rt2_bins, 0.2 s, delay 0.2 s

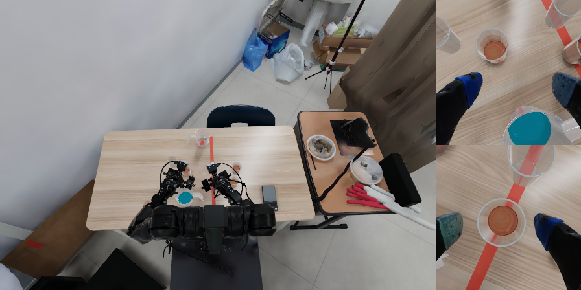R 311 0 79, 52 25 -82, 43 -90 0, 70. L 308 137 137, 58 -27 -77, -42 -91 0, 69. Camera -171 5 1276, 50 -3 -87, -3 -100 2

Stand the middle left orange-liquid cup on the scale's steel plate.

0 128 126 116 128 128 128 64 128 128 128 128 128 128 64
